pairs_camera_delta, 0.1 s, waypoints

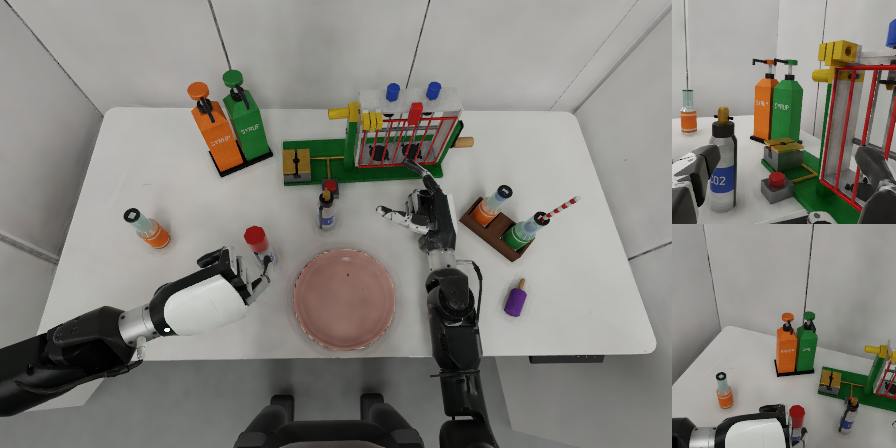R 112 -72 676, -88 -47 4, 46 -83 31, 99, tips 0 87 186, 2 211 176, 0 118 110, -25 125 117, -49 124 113. L -147 62 580, 18 -54 82, 98 2 -20, 58, tips 6 111 192, 5 187 187, 10 119 114, 34 124 118, 58 125 113. Camera 717, 3 -40 -92

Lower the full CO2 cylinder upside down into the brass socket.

L: position x=-3 y=-4 z=-5 rotation rx=-9.3 ry=+10.9 rz=-12.0 grip=+6 thumb thumb_x=+0 thumb_y=+0 thumb_z=+0 index index_x=+0 index_y=+0 index_z=+0
